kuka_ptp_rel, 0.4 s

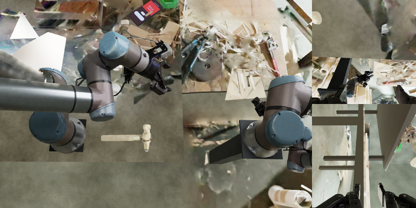R joints -16 2 113 -115 -53 -89, 272 -519 4, 80 61 0, 0 -1 100, 37. L joints 12 -102 142 -164 -95 8, 193 -12 477, 2 -57 -82, 100 4 0, 88. Camera -180 26 1357, 30 1 -95, 2 -100 0

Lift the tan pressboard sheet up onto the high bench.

R: PTP_REL {A1 3.33, A2 0.63, A3 0.89, A4 -1.58, A5 3.35, A6 0.00}
R: GRIP(26.0)
